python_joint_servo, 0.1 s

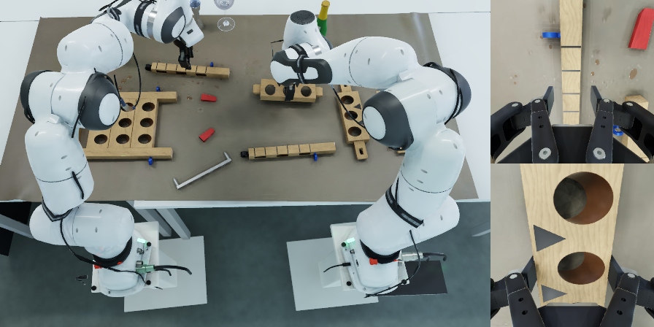R joints 13 17 11 -117 -1 134 119, 532 -157 31, -2 3 -100, -100 6 3, 75. L joints -9 28 -17 -95 9 122 72, 639 198 70, 0 0 -100, -99 11 0, 52. Camera -228 -16 1160, 39 1 -92, -1 -100 -2
right.servo_j([0.222, 0.304, 0.196, -2.043, -0.015, 2.331, 2.073])
right.gripper.move(0.075)
left.servo_j([-0.154, 0.481, -0.300, -1.666, 0.159, 2.134, 1.251])
left.gripper.move(0.052)

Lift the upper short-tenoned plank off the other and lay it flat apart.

right.servo_j([0.244, 0.343, 0.176, -2.011, -0.064, 2.351, 2.126])
right.gripper.move(0.035)
